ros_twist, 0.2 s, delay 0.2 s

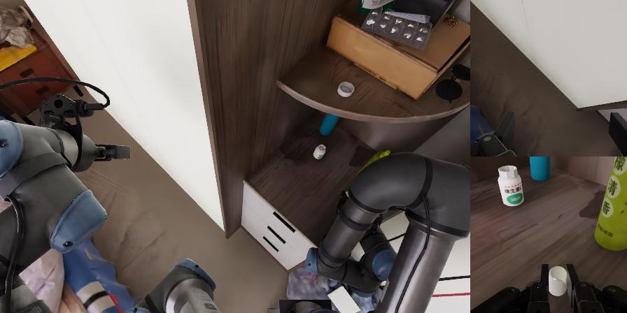R 420 -412 21, 87 3 -50, 4 -100 0, 18. L 376 291 415, 46 -1 -89, 1 -100 2, 88. Camera 73 -10 985, 46 1 -89, 1 -100 0

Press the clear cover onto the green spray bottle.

right_twist: {linear: {x: 0.004, y: -0.038, z: 0.211}, angular: {x: 0.04, y: 0.01, z: -0.09}}
right_gripper: {position: 0.000}
left_twist: {linear: {x: 0.000, y: 0.000, z: 0.000}, angular: {x: 0.00, y: 0.00, z: 0.00}}
left_gripper: {position: 0.088}
